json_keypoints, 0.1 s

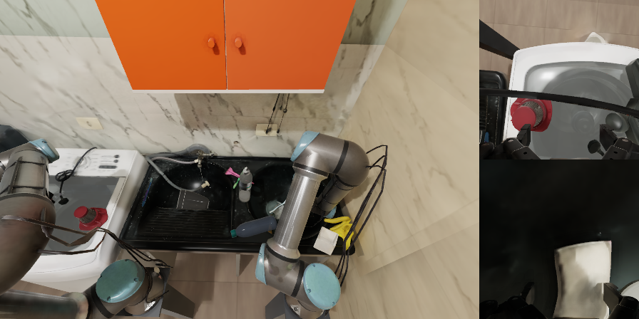R 471 -424 -140, -6 -20 -98, -28 94 -18, 87. L 238 721 272, 0 0 -100, -8 100 0, 88. Camera -120 -48 971, 67 0 -75, 2 -100 2
{"right": {"points": [477.6, -399.9, -22.5, 485.7, -474.2, -130.5, 456.2, -373.4, -149.4]}, "left": {"points": [238.1, 721.0, 392.1, 234.0, 774.2, 272.0, 242.9, 667.1, 272.3]}}

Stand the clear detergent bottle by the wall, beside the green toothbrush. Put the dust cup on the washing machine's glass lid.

{"right": {"points": [478.5, -396.9, -8.5, 486.6, -471.7, -116.3, 456.9, -370.1, -135.4]}, "left": {"points": [245.0, 711.2, 388.4, 241.8, 746.1, 267.6, 248.1, 671.2, 269.2]}}
